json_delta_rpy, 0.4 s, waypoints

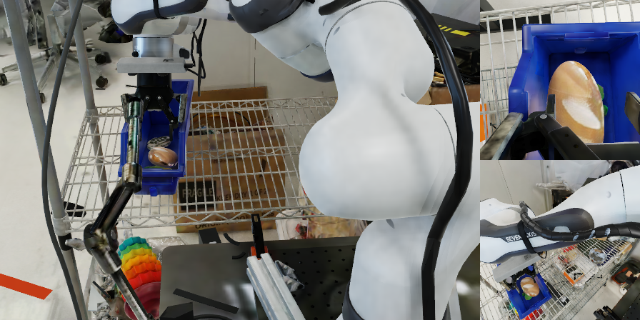R 601 356 108, -38 1 -92, 4 100 0, 66. Camera -456 200 713, 85 -3 -53, -3 -100 0

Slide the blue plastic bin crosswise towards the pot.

{"arm": {"position": {"x": 23.3, "y": -18.5, "z": 58.6}, "rotation": {"roll": -0.3, "pitch": -9.2, "yaw": 0.1}, "grip": 0.67}}
